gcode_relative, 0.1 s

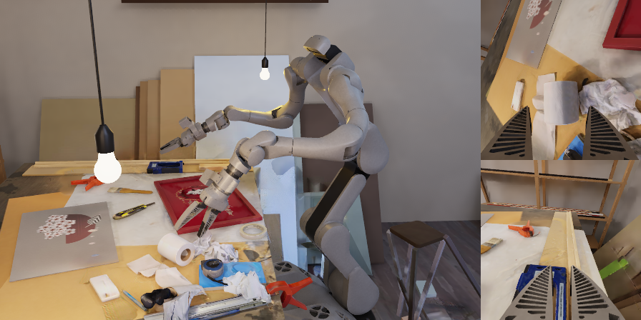R 593 -525 102, 84 -26 -47, -26 -96 7, 33. L 676 353 109, 62 -5 -78, -75 -34 -57, 103. Camera 982 1685 855, -32 -88 -34, -94 34 0

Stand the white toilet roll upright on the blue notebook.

T1 G91 G1 X0.0 Y0.0 Z0.0 A0.0 B0.0 C0.0 S34.2
T2 G91 G1 X0.0 Y0.0 Z0.0 A0.0 B0.0 C0.0 S105.0
